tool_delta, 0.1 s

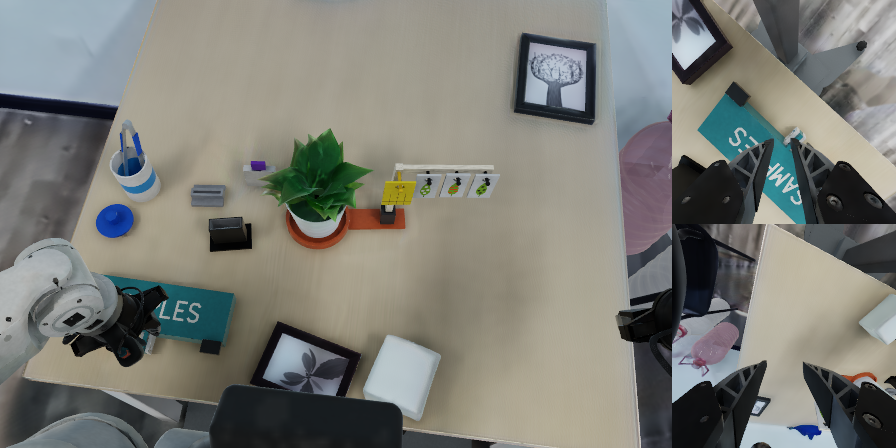R 409 771 239, -8 94 33, -98 -1 -22, 43. L -300 914 247, 13 99 1, -82 11 -56, 20. Camera 988, 0 90 43, 100 0 0

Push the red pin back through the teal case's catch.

R500500500500500500499 L492512500502499487501
